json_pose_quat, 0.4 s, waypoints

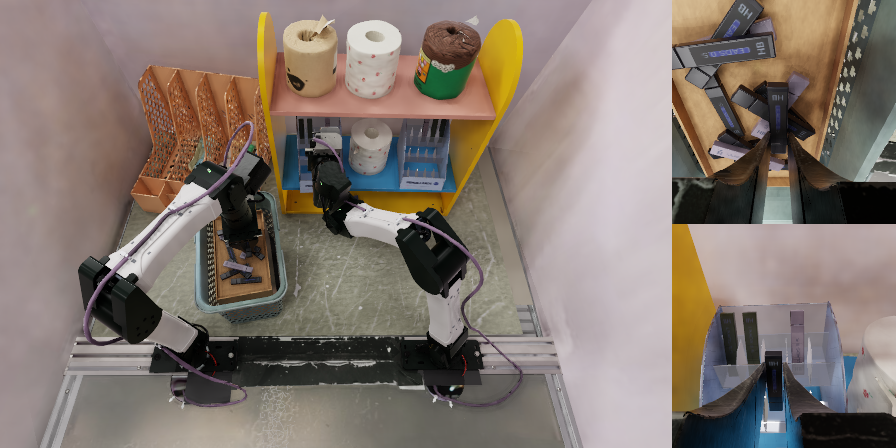R 480 0 258, 98 6 16, 7 -100 -3, 13. L 216 170 185, 18 3 -98, 18 -98 1, 13. Camera -178 -8 951, 51 -3 -86, -1 -100 3
{"right": {"position": [0.480, 0.000, 0.258], "rotation": [0.036, -0.647, -0.009, -0.762], "gripper": 0.013}, "left": {"position": [0.216, 0.170, 0.185], "rotation": [0.005, -0.992, -0.090, -0.089], "gripper": 0.013}}

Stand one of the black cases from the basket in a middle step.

{"right": {"position": [0.481, 0.002, 0.237], "rotation": [0.025, -0.664, -0.022, -0.747], "gripper": 0.000}, "left": {"position": [0.214, 0.172, 0.217], "rotation": [-0.034, -0.985, -0.093, -0.142], "gripper": 0.000}}
